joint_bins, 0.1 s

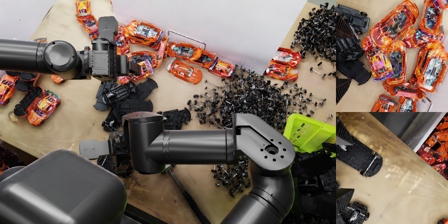R joints -93 -18 103 -130 -50 57 23, 229 96 68, -11 34 -93, 80 58 12, 70. L joints -95 56 -103 -120 156 -4 73, 473 176 131, 35 1 -94, 40 -91 14, 66. Camera 107 -149 1014, 32 15 -94, 43 -90 0

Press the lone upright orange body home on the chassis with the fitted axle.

114 127 142 129 152 101 146 189 134 112 136 145 144 108 127 177
